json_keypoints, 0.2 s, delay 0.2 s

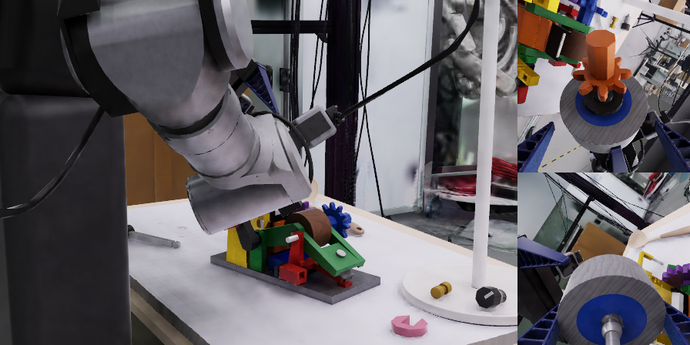R 249 11 191, 57 82 -1, 45 -32 -83, 90. L 240 40 211, 25 -79 -56, 54 -36 76, 102. Camera -261 -909 385, 47 86 -21, 88 -48 0
{"right": {"points": [180.4, -87.3, 191.8, 223.9, 29.1, 236.4, 273.6, -6.4, 144.9]}, "left": {"points": [209.8, 134.4, 277.7, 272.9, 17.4, 256.9, 207.3, 61.8, 164.4]}}

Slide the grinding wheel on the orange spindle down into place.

{"right": {"points": [180.5, -87.5, 192.0, 233.2, 22.3, 219.5, 264.3, 0.1, 162.1]}, "left": {"points": [215.1, 127.3, 270.4, 279.2, 10.4, 249.9, 212.9, 55.6, 156.1]}}
